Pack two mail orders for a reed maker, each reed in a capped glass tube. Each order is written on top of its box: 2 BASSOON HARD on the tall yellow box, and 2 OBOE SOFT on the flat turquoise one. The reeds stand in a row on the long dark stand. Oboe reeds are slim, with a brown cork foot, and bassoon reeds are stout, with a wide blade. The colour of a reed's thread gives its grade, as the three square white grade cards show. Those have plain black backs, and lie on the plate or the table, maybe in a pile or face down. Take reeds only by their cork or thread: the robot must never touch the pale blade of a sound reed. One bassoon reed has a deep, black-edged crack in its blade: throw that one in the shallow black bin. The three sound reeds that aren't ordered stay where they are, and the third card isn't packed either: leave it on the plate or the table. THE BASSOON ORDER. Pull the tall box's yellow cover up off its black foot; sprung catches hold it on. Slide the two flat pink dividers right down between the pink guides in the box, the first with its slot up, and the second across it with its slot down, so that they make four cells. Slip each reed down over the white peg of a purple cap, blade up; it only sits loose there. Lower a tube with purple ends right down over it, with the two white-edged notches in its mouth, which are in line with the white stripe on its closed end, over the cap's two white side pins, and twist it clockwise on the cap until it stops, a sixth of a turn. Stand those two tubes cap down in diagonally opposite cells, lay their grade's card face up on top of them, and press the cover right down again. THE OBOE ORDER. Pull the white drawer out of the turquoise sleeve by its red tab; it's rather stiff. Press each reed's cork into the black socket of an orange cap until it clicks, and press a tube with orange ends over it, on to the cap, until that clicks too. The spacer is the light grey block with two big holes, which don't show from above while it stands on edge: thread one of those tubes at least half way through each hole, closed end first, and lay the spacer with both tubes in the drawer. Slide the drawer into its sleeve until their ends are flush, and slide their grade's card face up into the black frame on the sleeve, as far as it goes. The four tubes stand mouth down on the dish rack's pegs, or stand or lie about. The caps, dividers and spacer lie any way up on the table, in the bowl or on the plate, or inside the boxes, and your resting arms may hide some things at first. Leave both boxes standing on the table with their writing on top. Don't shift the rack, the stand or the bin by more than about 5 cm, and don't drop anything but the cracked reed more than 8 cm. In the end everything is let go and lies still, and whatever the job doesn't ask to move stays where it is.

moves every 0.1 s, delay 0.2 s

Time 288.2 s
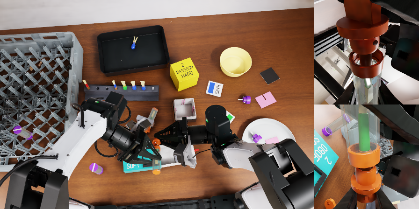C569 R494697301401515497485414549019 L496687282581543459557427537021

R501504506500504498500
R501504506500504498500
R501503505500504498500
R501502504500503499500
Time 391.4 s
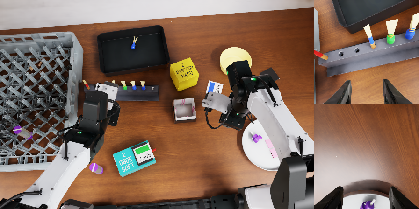C569 R556706318500600501540499592047 L456701335500566575597517485033

R537501488503517499500 L521520499504490493500
R540504486502519499500 L523518501506490491500
R535504487502516499500 L520517499505491493500
R530507485501515499500 L512518499502492495500
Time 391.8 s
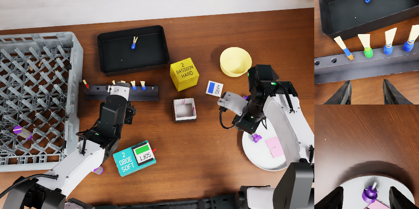C569 R568706315500600502556498583047 L467704338503558581599508491033

R526508485500514499500 L506514502503493496500
R525509484500514500500 L505512504503494496500
R522508486500512500500 L505511502502495497500
R516506489500509499500 L503509500501496499500
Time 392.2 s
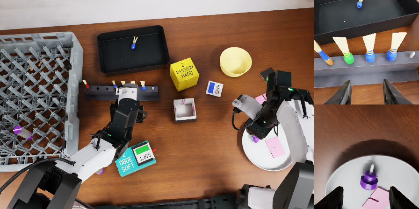C569 R576709311500600501568499574047 L473707340503554584600501495033

R511507491500507499500 L500507502501497500500
R509508492500506500500 L498504504501497500500
R510510490499506500500 L498504505
R509510491499506500500 L499502506
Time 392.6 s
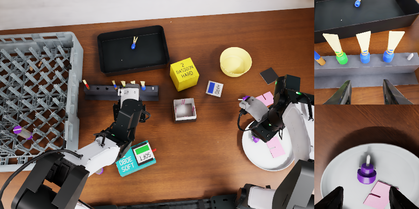C569 R579711310500600501572499569047 L474710341503554584600500497033

R508511491499505500500 L499499508503498499500
R507512490498505500500 L499497510503498499500
R507511490498505500500 L498498510503498500500
R505509491498504500500 L499498508
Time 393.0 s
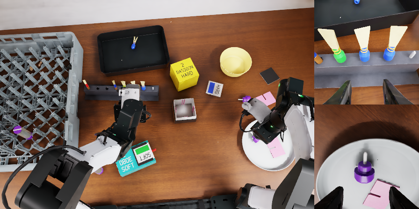C569 R581712309500600502574499567047 L474711342503554584600499497033

R505507492498504500500 L499497506
R504506493498503500500 L499496505
R504506493498503500500 L499495505
R504506493499503500500 L499495505
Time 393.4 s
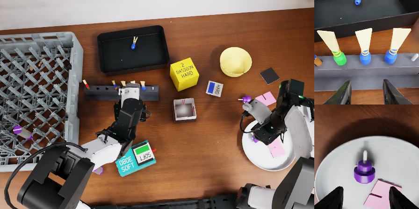C569 R582713309500600501575499566047 L474712342503554584600499497033

R504505493499503500500 L499495505
R503504494 L499497504
R502502497 L498499502
L497500501
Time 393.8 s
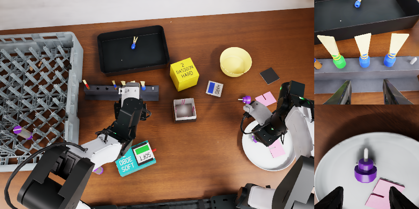C569 R582715307500600500576501565047 L474711343503553585600499498033

L498500501
hold
hold
hold
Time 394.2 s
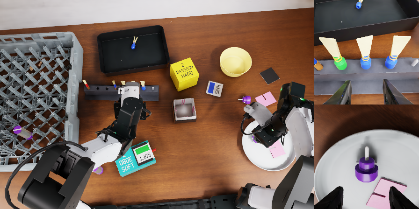C569 R582715307500600499576501565047 L474711344502553585600499499033

hold
hold
R499501501501500498500 L500501502
R499503502503500497500 L500503505
R498503501504500496500 L499505507
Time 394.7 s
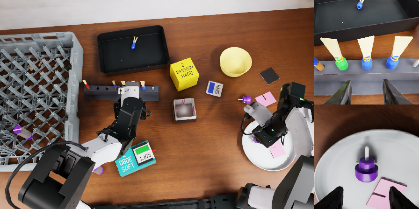C569 R583715307500600500577500564047 L474711344501552585600500499033

R497503501504499495500 L499505507
R497501502503499495500 L500504504
R498503501501499496500 L502504505
R499504501501499497500 L502504506499502499500
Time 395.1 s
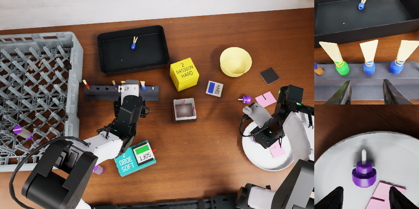C569 R582717307503600504577495563047 L473712346500552585600500500033

R498506501501499497500 L502506507
R498507501501499497500 L503505506499503499500
R498507500 L504505505499503499500
R498507500 L504505505499503499500
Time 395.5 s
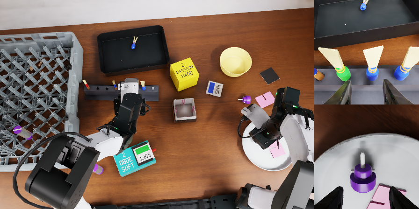C569 R583719307505600506577492563047 L472713349499552585600501501033

R497508500 L504505505499503499500
R497508499498498499500 L504505504499503499500
R497510498497498500500 L504505504499503499500
R497509499497498500500 L504504503499503499500
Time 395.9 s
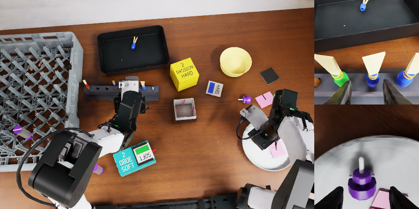C569 R583721307507600507578490562047 L472714351499552585600501500033

R497510498497499500500 L504505504
R498510499 L504505505
R499511498 L504506506
R499510498498500500500 L504505504499502498500
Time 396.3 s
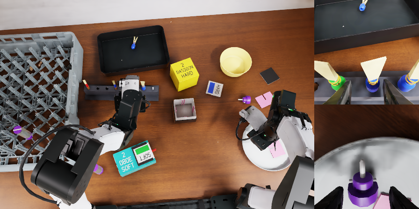C569 R583724307506600507578491562047 L472715352499552585600502500033

R499507498 L504503502499502498500
R499505498 L504502500499502498500
R499504498 L503502500499502498500
R499504498 L503503499499502498500
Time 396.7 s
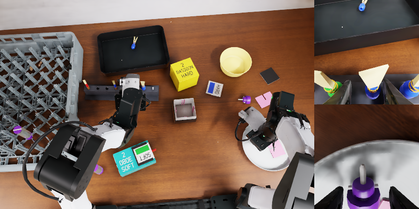C569 R583725307506600507578491562047 L472716354499552586600502500033

R499503499 L503503499499502498500
R499503499 L503502499
R500502499 L502502499
hold
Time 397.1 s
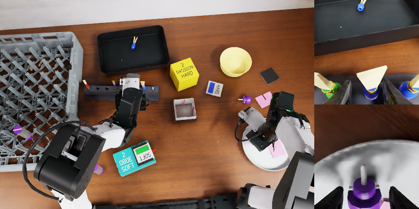C569 R583726307506600505578492562047 L473716354501552585600501499033

hold
hold
R499500501500499500460 L499501500500500500468
R499500501500499500460 L499501500500500500468
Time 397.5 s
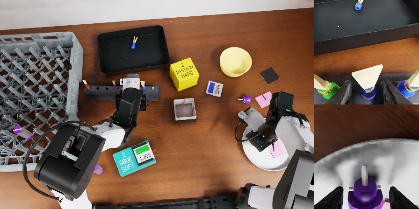C569 R583726307506600505578492562047 L473716354502552585600500498033

R499500501500499500471 L499501499500499500488
R499499501500499500471 L500501499500499500488
R499499501500500500471 L500501499500500500488
hold
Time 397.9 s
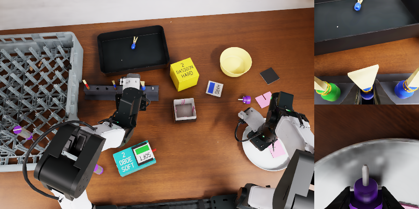C569 R583726307507600505578492562029 L474716354503552585600499497013

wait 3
R501485504502500500490 L500496499
R502470508504500499490 L500491500
R504468513506500498490 L500490500
R497467516511499499490 L500487500
R487471509510499501490 L500484501
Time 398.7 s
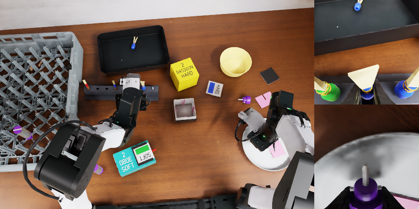C569 R583722307507600504578492563029 L474716354502553585600500497013

R472478509514499505490 L501482502
R463486514519500509490 L501479503
R470494507514501509490 L501479503503500498490
R468500508512501512490 L501477504504500498490
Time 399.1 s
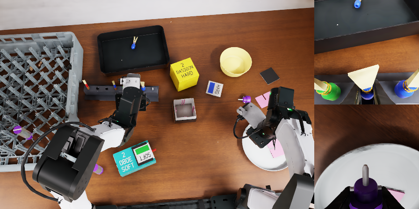C569 R576715310505598518576485564029 L473716353502555584600501497013

R466501515515500514490 L501475504504499498490
R470500512512500512490 L501476504504499498490
R467498512511499514490 L502473505504499498490
R464496517513498515490 L502470506504500498490
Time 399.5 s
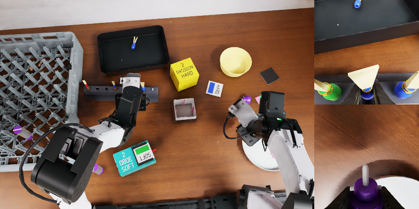C569 R567716315495595531577484562029 L473715353502555583600500497013

R467495515512498514490 L502470506505500498490
R466494513511497516490 L502463507506500498490
R463492516511496517490 L503459507505500498490
R466493514510496516490 L503457508506500498490
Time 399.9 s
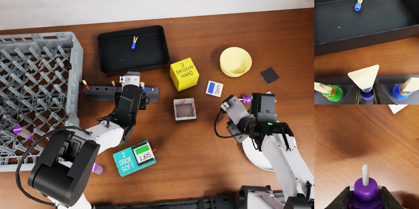C569 R558715321484589544577484562029 L473713353502556583600500497013

R464493512508494517490 L507449506508502497490
R462495512507493517490 L511446502508503497490
R466495510506494516490 L512449501507504497490
R465494508505493516490 L513444500507506496490
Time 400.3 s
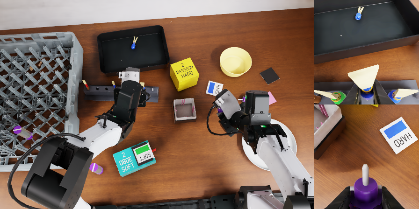C569 R547711329469578555575485564029 L474705353503555584600500497013

R462492509506492517490 L515443495506509496490
R466493507505492516490 L516446495507509496490
R465493505504491516490 L518445493507512496490
R462492506504489517490 L520449489505515496490
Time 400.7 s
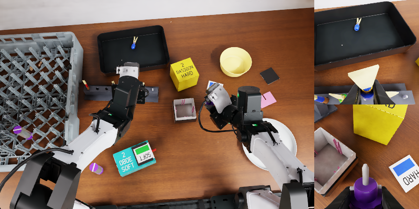C569 R536708335454566560572489568029 L475693352507552585600497493013

R467492504503490515490 L519455489505515496490
R465491502503488515490 L519455488505517495490
R462486504506487516490 L519458485504520496490
R468488502504488514490 L517463487504517496490
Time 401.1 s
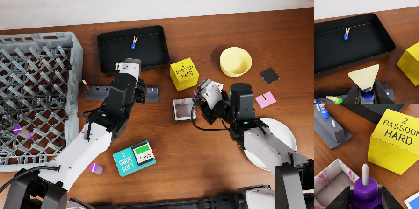C569 R526705339440554559567493574029 L479684349519552583598493481013

R466488499503487514490 L516464487505518495490
R463483501505485516490 L515468484504519495490
R469485500504487513490 L512472486504516496490
R472486497503487512490 L513478486504515496490
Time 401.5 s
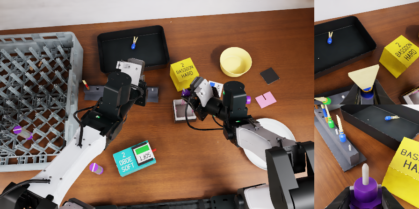C569 R515703341426540554558496582029 L483680345534552578594489466013

R472483496505487511490 L513485486502513496490
R472484496505487511490 L512490486501512497490
R479487496503490508490 L508492488501509498490
R484488495502491507490 L506497489501506499490
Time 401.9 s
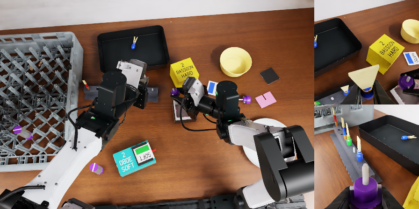C569 R506700340416529546548498588029 L487678342545550574588485456013

R487487495502492506490 L505501490501504499490
R487488495503492506490 L504504491501503500490
R488488496503493505490 L505504492
R489490496502494504490 L505505492
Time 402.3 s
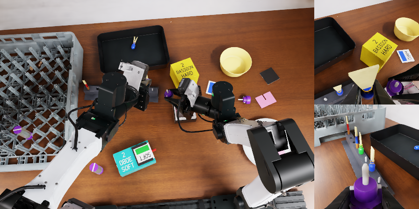C569 R502699338412524540541500591029 L488679341548550572587483454013

R490489497503494504490 L505507492500502500490
R491489497504494504490 L506509492
R492490498503495504490 L505508493
R494491499502496503490 L504507494
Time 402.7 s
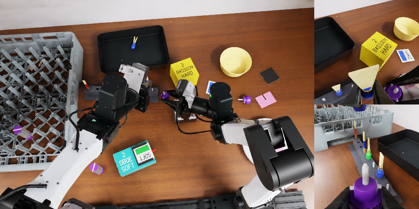C569 R500698336409521536537500593029 L489680341549548573587484453013

R496492501502497502490 L503506494
R497492502502498502490 L502505495
R497492502502498502490 L502505495
R498492502502498502490 L502505495
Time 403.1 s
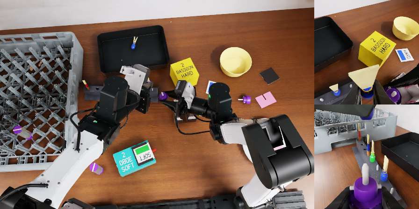C569 R499698335408520534535501594029 L489680340549548572586484452013

R498492502503498502490 L502503496
R498494502 L501500498
R499497501
hold
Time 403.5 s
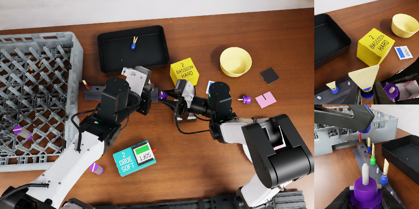C569 R498696336407518533534499594029 L490682339550549571586483452013

hold
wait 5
R495501502499501499490
R491502504
R488504504
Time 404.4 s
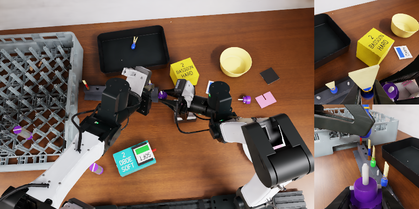C569 R498696336407517533533499594029 L490682339550549571586483451013

R492506504498501498490
R494505504498502498490
R494504505499502498490
R493505504498502498490
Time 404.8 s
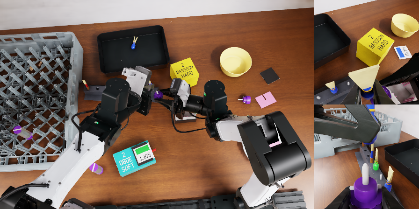C569 R494696336407517531531499595029 L490682339550549571586483451013

R493507504498502498490
R493506504498503498490
R495506503498503498490
R498504503498503498490
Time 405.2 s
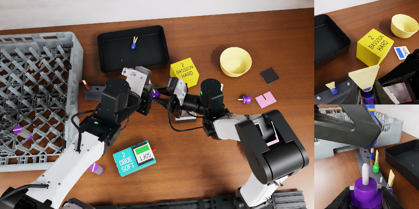C569 R492696337407518531531499595029 L490682339550549571586483451013

R501504503498502499490
R501504503
R501504502
R501503503
